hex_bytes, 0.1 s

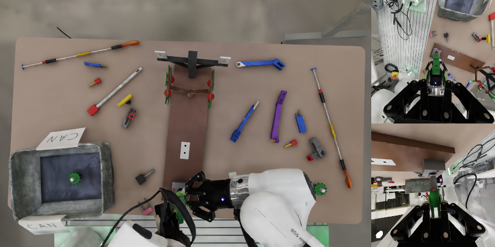R -27 727 -201, -84 49 -23, 26 -1 -97, 27. L -35 537 -201, 0 100 0, -24 0 97, 42. Camera 852, -2 100 2, 100 2 0

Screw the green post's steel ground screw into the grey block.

7F78037FF7FF7F57FCFFF7FB7F682D800800800855
